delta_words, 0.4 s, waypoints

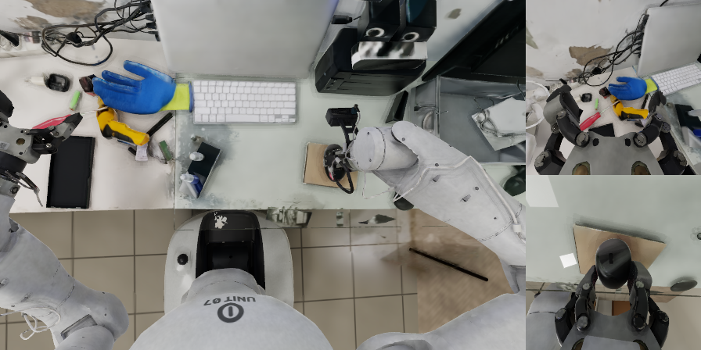R 285 689 67, 0 100 0, 100 0 8, 56. L -338 521 155, 27 28 92, 96 0 -28, 120. Camera 733, 12 99 4, 99 -12 0

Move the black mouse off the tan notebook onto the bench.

R left 7 up 8 away 42 ccw 26 close 41
